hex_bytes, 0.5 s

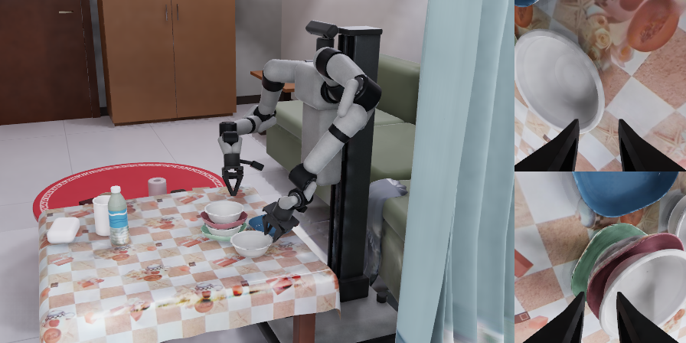R -83 751 1843, 4 93 -37, 17 -37 -91, 26. L 43 786 1579, -33 91 27, 69 42 -58, 32. Camera 873, 0 34 94, 100 0 0

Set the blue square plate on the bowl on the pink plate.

A9C72D9037C089B6FDB3A800800800800800800A24
